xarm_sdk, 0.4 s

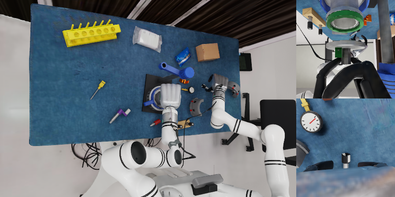R 489 -286 50, 1 3 -100, 91 -40 0, 43, tips -12 93 124, -29 128 147, -26 72 85, -38 80 64, -56 81 57. L 409 15 194, -3 -87 -50, 100 -5 2, 19, tips 22 97 108, 48 121 135, 41 79 83, 54 82 67, 68 86 54. Camera 345 507 967, 6 -42 -91, -1 -91 42
right.set_servo_cartesian([488.7, -285.9, 50.3, -179.9, -1.6, 66.2])
right.set_gripper_position(376)
right.move_thumb(-12.4, 92.8, 124.5)
right.move_index(-28.7, 128.0, 147.1)
right.move_middle(-25.8, 71.6, 85.4)
right.move_ring(-37.6, 79.9, 64.4)
right.move_little(-55.7, 81.0, 57.0)
left.set_servo_cartesian([409.4, 15.2, 193.7, 177.4, 60.2, 84.8])
left.set_gripper_position(169)
left.move_thumb(21.7, 97.4, 108.3)
left.move_index(47.5, 120.5, 135.4)
left.move_middle(40.6, 79.3, 83.0)
left.move_ring(53.7, 82.0, 66.9)
left.move_little(68.0, 85.6, 54.2)

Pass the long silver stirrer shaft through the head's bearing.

right.set_servo_cartesian([488.5, -286.3, 43.6, -180.1, -1.7, 66.1])
right.set_gripper_position(311)
right.move_thumb(-11.8, 94.3, 122.6)
right.move_index(-28.7, 125.1, 146.6)
left.set_servo_cartesian([409.2, 15.0, 193.8, 177.1, 60.2, 84.5])
left.set_gripper_position(0)
left.move_thumb(21.7, 97.3, 108.5)
left.move_index(47.4, 119.8, 135.2)
